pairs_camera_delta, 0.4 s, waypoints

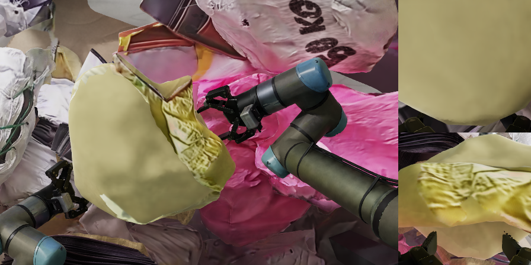R 23 -19 1053, -77 34 54, -55 -77 -31, 88. L -314 126 1144, 47 -35 81, 33 92 22, 88. Camera 1240, -1 -8 -100

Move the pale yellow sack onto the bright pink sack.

R: position x=-5 y=+3 z=+0 rotation rx=+0.1 ry=+0.0 rz=+0.0 | L: position x=+2 y=-1 z=+3 rotation rx=+0.0 ry=+0.8 rz=+0.0
